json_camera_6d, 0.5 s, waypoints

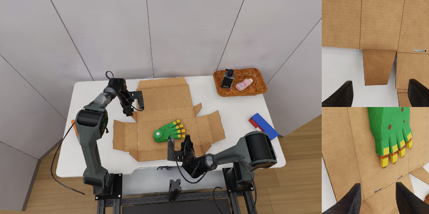R 118 197 959, -1 -14 99, 0 -99 -14, 39. L -169 11 1083, 12 52 85, 19 82 -53, 63. Camera 1051, -2 -48 -88
{"right": {"position": [0.118, 0.197, 0.959], "rotation": [-1.000, 0.000, -0.008, 0.001, -0.990, -0.143], "gripper": 0.039}, "left": {"position": [-0.169, 0.011, 1.083], "rotation": [0.974, -0.228, 0.001, 0.194, 0.824, -0.532], "gripper": 0.063}}

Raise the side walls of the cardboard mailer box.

{"right": {"position": [0.110, 0.249, 0.991], "rotation": [-0.996, 0.086, -0.013, -0.083, -0.980, -0.182], "gripper": 0.054}, "left": {"position": [-0.170, 0.014, 1.086], "rotation": [0.989, -0.146, 0.016, 0.133, 0.846, -0.516], "gripper": 0.078}}
